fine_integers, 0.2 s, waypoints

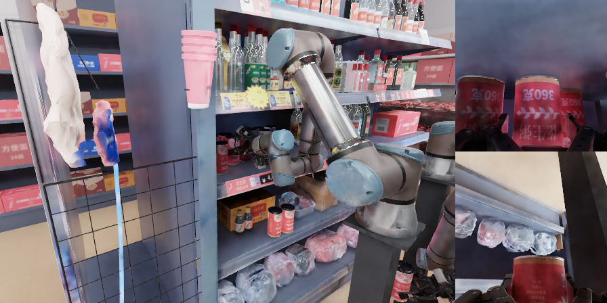R -31 103 -28, 79 47 -39, -51 86 0, 65. L 598 360 402, 94 -5 -34, 5 100 0, 75. Camera -201 1040 702, 75 -60 -27, -63 -78 -1
-3068,10329,-2783,-5260,19198,3517,6476,59815,36006,40248,510,19208,-372,7476

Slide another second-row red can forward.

-3060,10333,-2775,-5266,19190,3524,2406,60132,35954,40459,532,19168,-383,7490
